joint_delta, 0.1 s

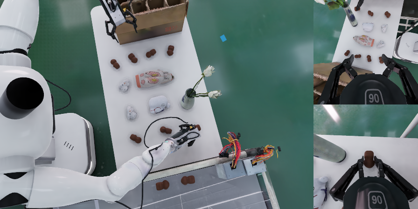R joints 86 -78 -115 36 -8 5 28, 640 -63 34, 65 31 -70, 27 -95 -18, 40. L joints -108 11 73 -46 65 93 12, 354 401 287, 26 -47 -84, -94 -32 -12, 98. Camera 404 -215 1333, 4 24 -97, 99 -15 0

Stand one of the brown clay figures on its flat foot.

R527515468550523528508460
